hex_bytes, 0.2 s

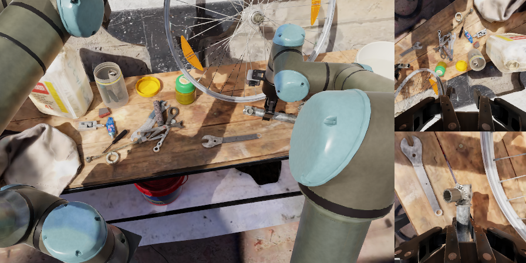R 231 793 626, 0 100 0, 24 0 97, 27. L -237 433 622, 15 89 42, -94 0 35, 46. Camera 844, 0 82 57, 100 0 0

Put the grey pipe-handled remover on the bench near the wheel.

7DD81F8DA7F1802830FFF800800800800800800788
